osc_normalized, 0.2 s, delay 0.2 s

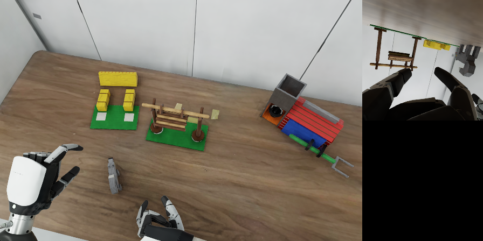R 291 54 63, 92 37 -15, -40 89 -21, 35, tips -9 127 179, -7 183 173, -12 129 110, -34 125 105, -51 127 109. L 327 247 165, 64 -48 -60, 64 -11 76, 47, tips 55 122 171, 51 190 164, 41 132 105, 62 129 97, 78 128 96. Camera 169 -42 764, 46 10 -88, 22 -98 0

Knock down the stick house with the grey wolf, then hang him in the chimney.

[-0.049, 0.151, -0.026, 0.016, -0.048, 0.075, 0.17, 0.000, 0.000, 0.000, 0.000, 0.000, 0.000, 0.000, 0.000, 0.000, 0.000, 0.000, 0.000, 0.000, 0.000, 0.000, 0.000, 0.000, 0.000, 0.000, 0.000, 0.000, 0.03, 0.000, 0.000, 0.000, 0.000, 0.000, 0.000, 0.000, 0.000, 0.000, 0.000, 0.000, 0.000, 0.000, 0.000, 0.000]
